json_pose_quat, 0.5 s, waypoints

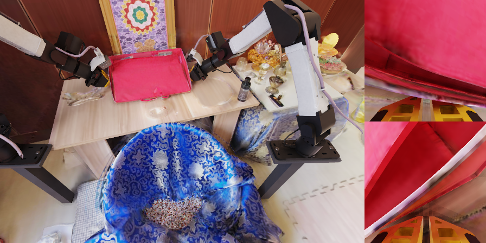R 413 -116 16, 18 76 -63, 96 -27 -5, 4. L 343 238 40, 32 -63 -71, -91 -41 -5, 5. Camera -314 -62 507, 67 -2 -74, -2 -100 1
{"right": {"position": [0.413, -0.116, 0.016], "rotation": [0.277, -0.726, -0.537, -0.328], "gripper": 0.004}, "left": {"position": [0.343, 0.238, 0.040], "rotation": [0.186, 0.772, -0.509, 0.332], "gripper": 0.005}}

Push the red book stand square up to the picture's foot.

{"right": {"position": [0.420, -0.123, 0.020], "rotation": [0.264, -0.726, -0.543, -0.329], "gripper": 0.019}, "left": {"position": [0.338, 0.241, 0.036], "rotation": [0.194, 0.770, -0.512, 0.328]}}
